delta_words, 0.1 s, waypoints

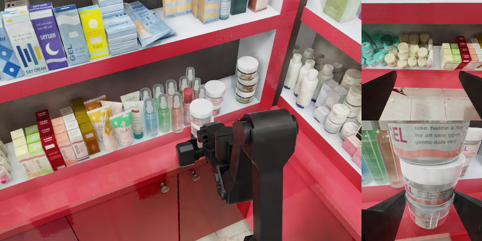R 56 698 609, -29 30 91, 95 0 30, 55. L -414 452 335, -33 66 68, 90 2 43, 86. Camera 724, 0 73 69, 100 1 0

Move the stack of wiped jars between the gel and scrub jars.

R right 48 up 11 away 24 tipaway 1 cw 2 close 7 L right 0 tipaway 0
